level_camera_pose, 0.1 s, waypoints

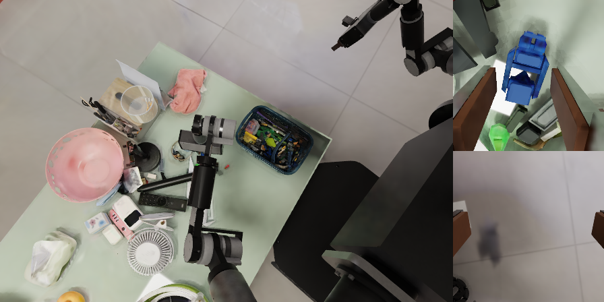R 413 988 688, -22 96 17, 67 2 74, 74. L -82 1125 308, 0 100 0, 99 0 -14, 31. Camera 1146, 0 96 27, 100 0 0
R603747422478596517567502574074 L479781327500600500599500486031

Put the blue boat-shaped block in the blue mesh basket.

L479783327500600499599500485032
